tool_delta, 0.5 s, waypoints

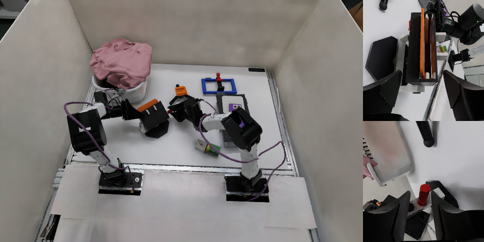R -33 917 579, -52 49 70, 29 87 -39, 37. L -190 858 508, 92 22 33, 35 -82 -45, 78. Camera 988, 2 87 48, 100 -2 0

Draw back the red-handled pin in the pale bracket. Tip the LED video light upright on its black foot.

R501501500499501501463 L500500500499500500460
